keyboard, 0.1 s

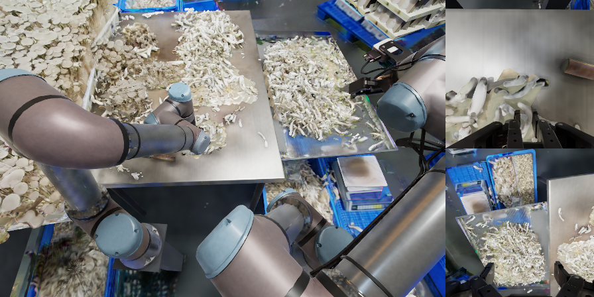R 405 503 460, 4 88 46, -100 0 9, 88. L -148 905 561, -1 100 -1, -100 -1 -2, 19. Camera 931, 0 87 50, 100 0 0

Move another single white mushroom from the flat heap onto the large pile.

L> r6 w1 x1
